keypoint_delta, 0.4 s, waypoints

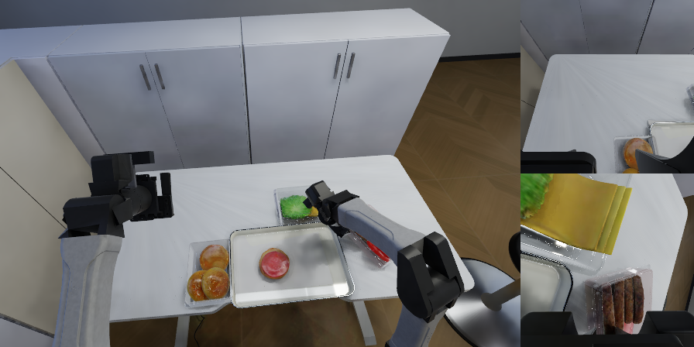R 280 751 453, 45 78 44, 70 -61 37, 24. L -274 529 380, -5 68 73, 100 -1 8, 74. Camera 824, -2 73 69, 100 3 0

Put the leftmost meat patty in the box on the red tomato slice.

R504502502502497503494504499 L500500500500500500500500500
